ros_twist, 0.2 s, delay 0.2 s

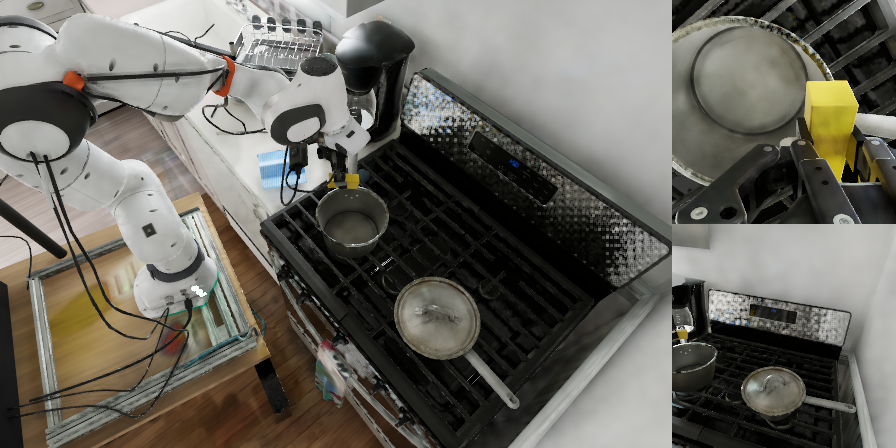R 449 -45 196, 13 -4 -99, 43 90 2, 28. Camera 132 -601 976, 26 48 -84, 88 -47 0

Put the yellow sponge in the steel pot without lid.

twist: {linear: {x: 0.002, y: -0.070, z: -0.002}, angular: {x: 0.00, y: 0.00, z: 0.00}}
gripper: {position: 0.000}
